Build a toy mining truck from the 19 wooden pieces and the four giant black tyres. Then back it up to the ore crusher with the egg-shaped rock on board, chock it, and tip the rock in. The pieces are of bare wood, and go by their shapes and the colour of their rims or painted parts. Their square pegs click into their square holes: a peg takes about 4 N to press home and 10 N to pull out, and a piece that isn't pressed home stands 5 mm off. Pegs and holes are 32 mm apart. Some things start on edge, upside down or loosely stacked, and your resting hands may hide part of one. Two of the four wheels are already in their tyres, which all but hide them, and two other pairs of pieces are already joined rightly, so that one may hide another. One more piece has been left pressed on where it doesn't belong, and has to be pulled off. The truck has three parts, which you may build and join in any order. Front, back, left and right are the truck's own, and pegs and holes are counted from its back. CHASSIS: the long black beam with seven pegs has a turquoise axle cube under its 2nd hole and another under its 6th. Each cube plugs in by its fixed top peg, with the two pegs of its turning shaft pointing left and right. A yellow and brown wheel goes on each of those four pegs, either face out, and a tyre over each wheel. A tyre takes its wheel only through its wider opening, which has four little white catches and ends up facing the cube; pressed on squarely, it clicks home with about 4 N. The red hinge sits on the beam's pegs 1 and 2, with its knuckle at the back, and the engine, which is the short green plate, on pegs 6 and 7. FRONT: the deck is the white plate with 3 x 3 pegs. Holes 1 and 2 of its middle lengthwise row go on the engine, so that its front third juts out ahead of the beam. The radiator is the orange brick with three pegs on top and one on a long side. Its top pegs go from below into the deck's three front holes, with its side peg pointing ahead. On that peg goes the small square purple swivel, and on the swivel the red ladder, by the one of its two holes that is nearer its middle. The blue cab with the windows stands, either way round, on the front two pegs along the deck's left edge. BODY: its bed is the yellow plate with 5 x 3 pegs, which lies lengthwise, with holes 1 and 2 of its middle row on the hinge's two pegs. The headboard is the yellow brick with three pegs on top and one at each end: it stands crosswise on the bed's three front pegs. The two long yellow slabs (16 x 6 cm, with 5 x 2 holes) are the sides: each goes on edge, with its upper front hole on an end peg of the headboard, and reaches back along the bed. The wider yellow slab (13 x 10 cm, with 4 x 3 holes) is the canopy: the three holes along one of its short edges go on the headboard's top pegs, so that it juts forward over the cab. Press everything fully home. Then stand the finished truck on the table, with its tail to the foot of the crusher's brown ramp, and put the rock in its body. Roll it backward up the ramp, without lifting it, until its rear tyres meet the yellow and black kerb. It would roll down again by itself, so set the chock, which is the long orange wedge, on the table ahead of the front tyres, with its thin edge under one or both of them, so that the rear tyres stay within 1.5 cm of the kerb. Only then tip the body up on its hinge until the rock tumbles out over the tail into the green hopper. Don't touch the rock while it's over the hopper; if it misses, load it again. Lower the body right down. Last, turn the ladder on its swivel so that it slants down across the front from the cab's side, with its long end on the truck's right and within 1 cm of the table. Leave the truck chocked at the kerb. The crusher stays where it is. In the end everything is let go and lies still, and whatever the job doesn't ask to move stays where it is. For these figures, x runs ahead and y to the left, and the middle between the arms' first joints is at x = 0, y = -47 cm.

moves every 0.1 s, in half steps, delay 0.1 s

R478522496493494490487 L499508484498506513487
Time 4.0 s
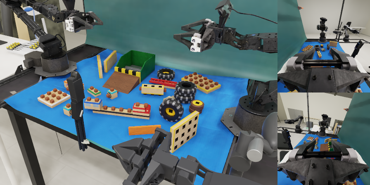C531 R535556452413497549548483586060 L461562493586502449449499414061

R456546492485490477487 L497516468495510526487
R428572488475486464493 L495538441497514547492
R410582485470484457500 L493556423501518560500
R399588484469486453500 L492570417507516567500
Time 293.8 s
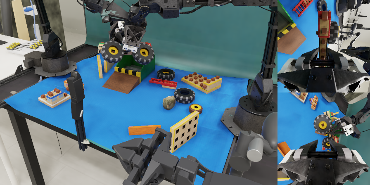C531 R497573461477580556525450583043 L489589484538565434533424444031

R634572495459576508500
R634580502458578506500
R627590506456580507500
R623596505454582507500
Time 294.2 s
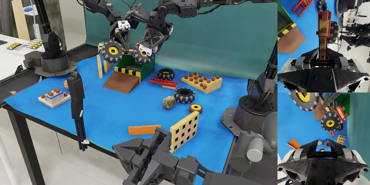C531 R523585460495593537571477567043 L489589484538565434533424444031

R613606508454584507500
R607612510455582509500
R586626516455580509500
R570634523455578509500
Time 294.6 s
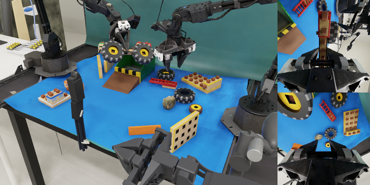C531 R538600463499599516594496533043 L489589484538565434533424444031

R534614523468554503500
R508590519479532498500
R497558503486512496500
R502538499491504497500
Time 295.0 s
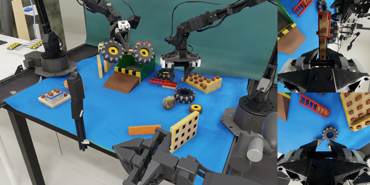C531 R541613466498600503600502509043 L489589484538565434533424444031

R506524498494502495500
R508520500494502495500
R510520497494502493500
R510520497494502493500
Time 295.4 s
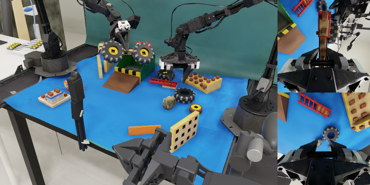C531 R541614466498600502600502508043 L489589484538565434533424444031

R508516498
R504510499
R504506499
R502504499
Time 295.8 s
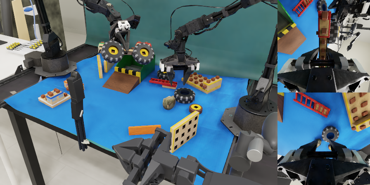C531 R541616466499600500600500508043 L489589484538565434533424444031

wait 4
R502512499
R502526499
R504536499
R501536498
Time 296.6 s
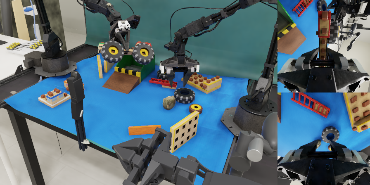C531 R541620466500600500600500507043 L489589484538565434533424444031

R501530498
R502518499
R501516498
R503516497
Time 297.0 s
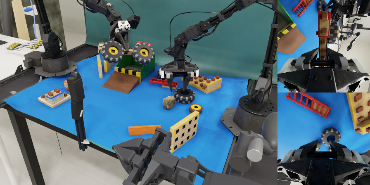C531 R542624466500600500600500507043 L489589484538565434533424444031

R501518498
R502518499
R502516499
R501514498
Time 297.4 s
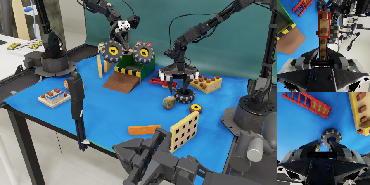C531 R541626467500600500600500507043 L489589484538565434533424444031

R503510497
R503506497
hold
hold
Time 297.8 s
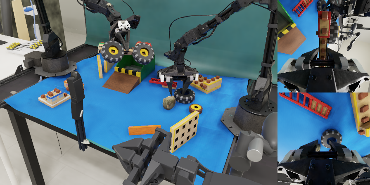C531 R542628466500600500600500507043 L489589484538565434533424444031

hold
hold
R500500500500498500460
R500500500500500500460
R500500500500500500472
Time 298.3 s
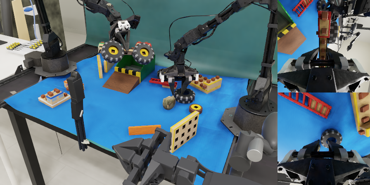C531 R542628466500600500600500508024 L489589484538565434533424444031

R500500500500500500477
R500500500500500500477
R500500500500500500477
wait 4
R500468500
R499436498
R503406468503496503490
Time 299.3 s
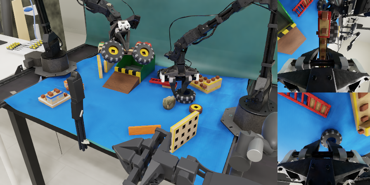C531 R543625465502600498600498508024 L489589484538565434533424444031

R508394435504492505490
R515420397504488505490
R527454369501486502490
R530500364501486502490
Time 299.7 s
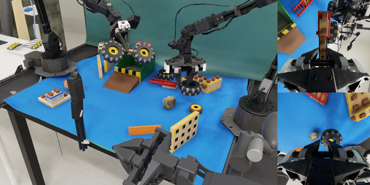C531 R547611447500600500599500513024 L489589484538565434533424444031

R531530366500486500490
R522548408500490500490
R513550446500492500490
R507532481
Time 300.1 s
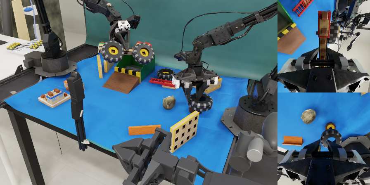C531 R551618433499600500598501519024 L489589484538565434533424444031

R502514491
R501506496
R501504496
R499504496
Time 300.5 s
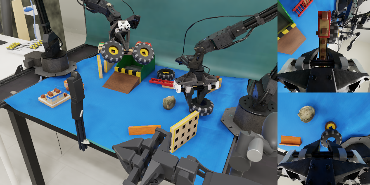C531 R551619432499600500598501519024 L489589484538565434533424444031

R499504496
hold
hold
hold
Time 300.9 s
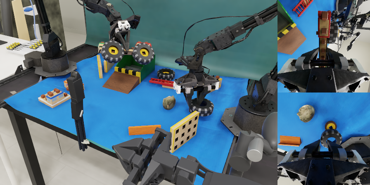C531 R551619432500600500598500519024 L489589484538565434533424444031

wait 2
R497500518501500502490
R495500533501500504490
R495500539
R493496538502502506490
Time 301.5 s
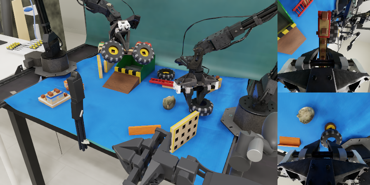C531 R551620435500600500598500519024 L489589484538565434533424444031

R489494533502502506490
R489494524502502506490
R492498521
R492500521502500506490
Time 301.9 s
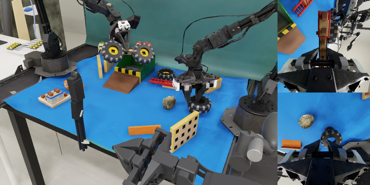C531 R551621438498600500598502519024 L489589484538565434533424444031

R492500521500500506490
R490500522500500506490
R493500519
R492498515
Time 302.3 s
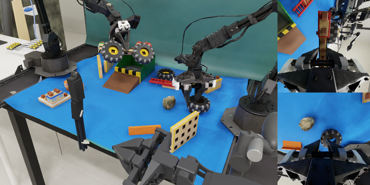C531 R550622441497600499598504519024 L489589484538565434533424444031

R491496511
R492494509
R494494508
R494494508
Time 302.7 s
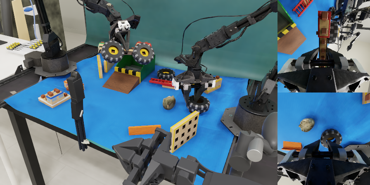C531 R550622441496600499598504519024 L489589484538565434533424444031

R493494506
R495496504
hold
hold
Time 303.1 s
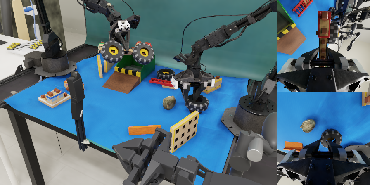C531 R549621442495600500598505519024 L489589484538565434533424444031

hold
R502502501
R502506501501498502490
R502506501
R506510498
R507510496
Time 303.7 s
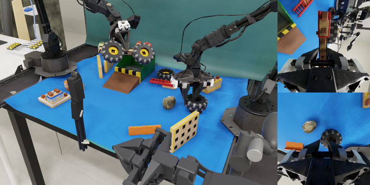C531 R548621443493600501598507520024 L489589484538565434533424444031

R508512493
R510512493
R512512492
R510512493
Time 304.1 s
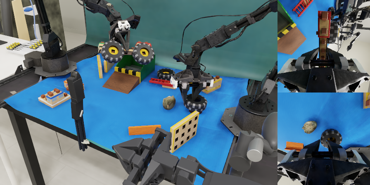C531 R548622443493600501598507519024 L489589484538565434533424444031

R510512493
R510514493
R510516493
R508522493
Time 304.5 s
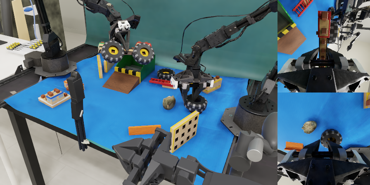C531 R548622443492600501598507520024 L489589484538565434533424444031

R508524493498500494490
R510522493498500492490
R510524491497500490490
R510524491499500490490
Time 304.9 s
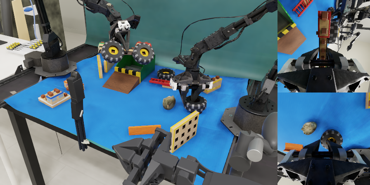C531 R548625443494600501598506519024 L489589484538565434533424444031

R508522493502498491490
R507518494500498494490
R507516494
R508512493
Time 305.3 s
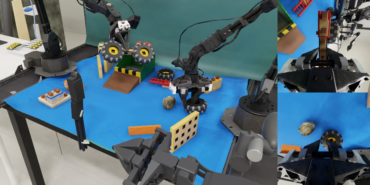C531 R548627443497600501598503520024 L489589484538565434533424444031

R508508493
R507504494
R507502494
R505502494
R505502494
R505502494
R505502494
R505502494
R505502494
R505502494
R503502497
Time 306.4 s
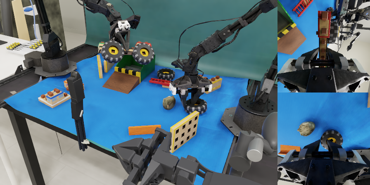C531 R549627443497600501598502520024 L489589484538565434533424444031

R503502497
hold
hold
R503502497
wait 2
R501502498499500498524
R502500499499500498524
R499498502502500499519
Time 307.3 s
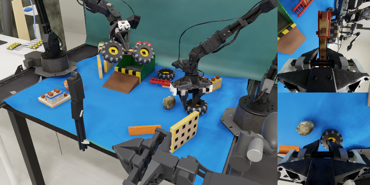C531 R550628442499600500598501520044 L489589484538565434533424444031

R495498506
R495498506
R495498504
R495498504
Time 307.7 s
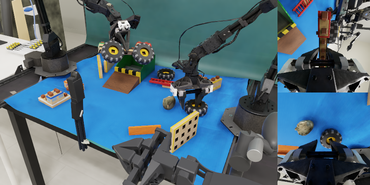C531 R550628442499600501598501520046 L489589484538565434533424444031

R495498504
R495498504
R495482504
R495466504
R499452504499512504500
R502444506499522504500
R517462509499554502500
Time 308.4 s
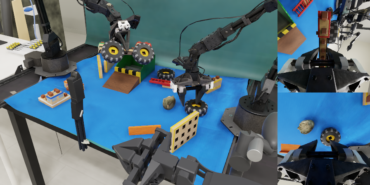C531 R550622442499600500599501514046 L489589484538565434533424444031

R531480514500582500500
R535496512500584500500
R538508507498570499500
R526518503498540499500
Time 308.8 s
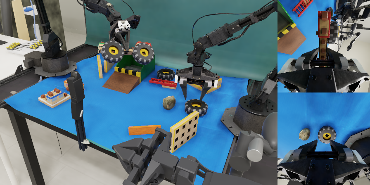C531 R554620444499600501594501466046 L489589484538565434533424444031

R513522502499518498500
R508524500
R508524498
R511522495
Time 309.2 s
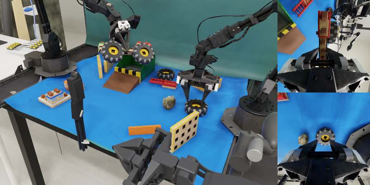C531 R555623444499600501591501459046 L489589484538565434533424444031

R509522495
R510518497
R510514497
R508510498
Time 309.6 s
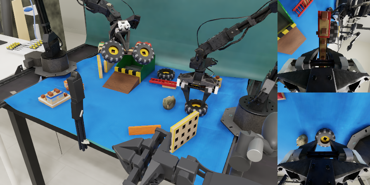C531 R556625444499600501591501459046 L489589484538565434533424444031

R509508495
R509508495
R510508497
R510508497
R510508497
R509508495
R509508495
R509508495
R510508497
R510508497
R510508497
R509508495
R509508495
R509508495
R506496498498500499500
R500482500500500500500
R483478505500494500500
R466478512501488502500
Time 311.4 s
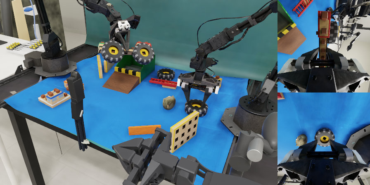C531 R555624444500600501591501459046 L489589484538565434533424444031

R468486512500488500500
R473500508500490500500
R477510507499492498500
R483510505500494500500
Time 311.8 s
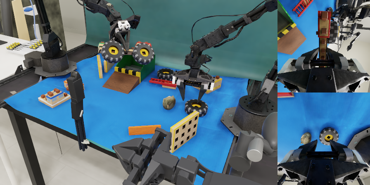C531 R551623446500600500593500464046 L489589484538565434533424444031

R490510503
R494512502
R498514501
R502516499
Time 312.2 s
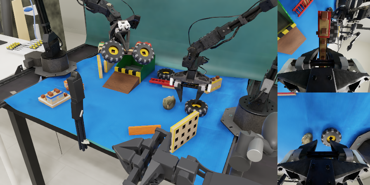C531 R549625447499600501594501465046 L489589484538565434533424444031

R504516499
R505518496
R507514496
R507508496
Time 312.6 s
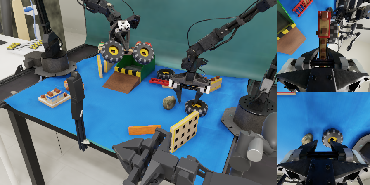C531 R549627447498600501594502465046 L489589484538565434533424444031

R507506496
R507506496
R505504496
R507504496
R505502496
R503502497
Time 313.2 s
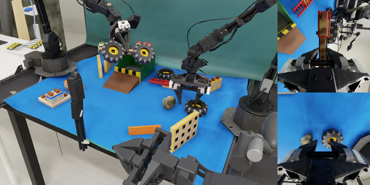C531 R549628446499600501594501466046 L489589484538565434533424444031

hold
hold
hold
R500500500499500498460
R500500500499500498460
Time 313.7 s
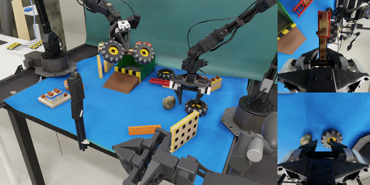C531 R549628446500600501594501466033 L489589484538565434533424444031

R500500500500500500468
R498498501500500500476
R498498501500500500476
R498498501500500500476
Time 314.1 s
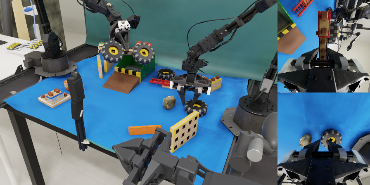C531 R550628446500600500594500466025 L489589484538565434533424444031

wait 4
R497498503
hold
hold
hold
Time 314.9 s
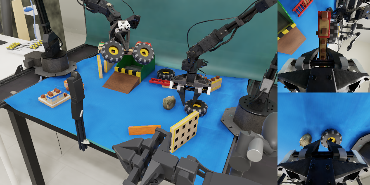C531 R550628446500600500594500466025 L489589484538565434533424444031

hold
L501500496516512489490
L502502493530526483490
L504498484550542470490
L505496482562554463490
L507496481569560458490
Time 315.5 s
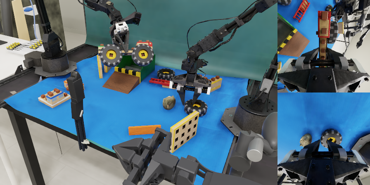C531 R549628446500600500594500466025 L489590482534576445508439421031

L509496483571560458490
L510496484571558458490
L511494486570558456490
L512494486570560456490
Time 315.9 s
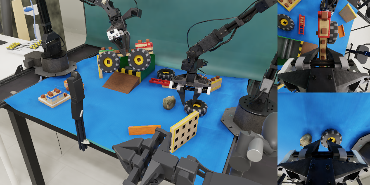C531 R549628446500600500594500466025 L490590479537587467465480408031

L514490485570560456490
L516490485570560456490
L514490483570560456490
L516488485570560454490
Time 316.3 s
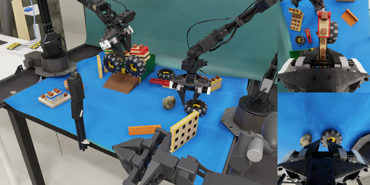C531 R549628446500600500594500466025 L491590476552585490433534434031

L516488483570560454490
L512494484572560455490
L510496484572560455490
L507498489557548466490
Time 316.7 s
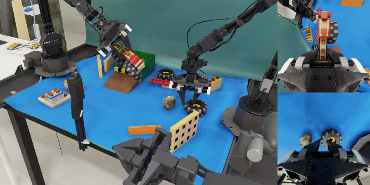C531 R549628446500600500594500466025 L493589473569573500429567476031

L506496492543534475490
L506498498525518484490
L502498501512508490490
L501500504505504494490
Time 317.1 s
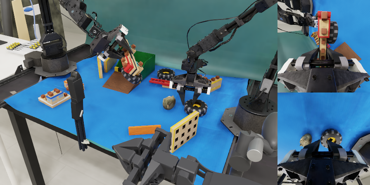C531 R549628446500600500594500466025 L494589472576565501435576499031

hold
hold
L501496504
L501496502
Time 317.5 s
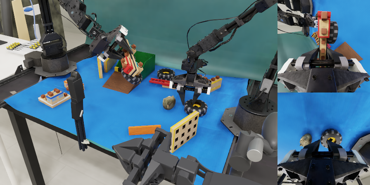C531 R549628446500600500594500466025 L494589472576565501435576501031

hold
hold
hold
hold
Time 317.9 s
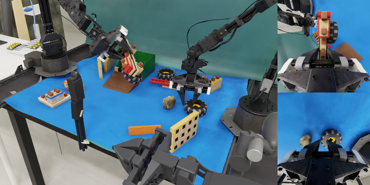C531 R550627446501600500594500466025 L494589472577564501436577501031

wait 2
R498470499
R496440499501500502490
R461410508499506517490
R427394514499512532490
R408388519499516540490
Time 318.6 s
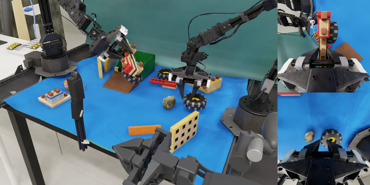C531 R542613447490600499592508462025 L494589472577564501436577501031

R401386519498518542490
R399386518498518542490
R398384516496518543490
R396382516497518545490
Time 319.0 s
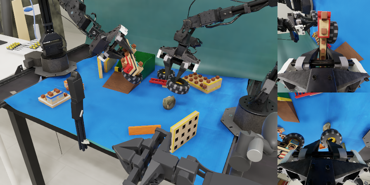C531 R527598450470595499585526453025 L494589472577564501436577501031

R397380518499518544490
R396382516499518544490
R396384516496518543490
R415408509498512534490
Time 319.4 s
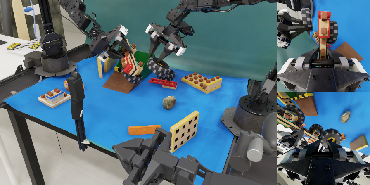C531 R510579454448585503569544443025 L494589472577564501436577501031

R435428507500508527490
R463456501501504516490
R479474500501502510490
R489484497
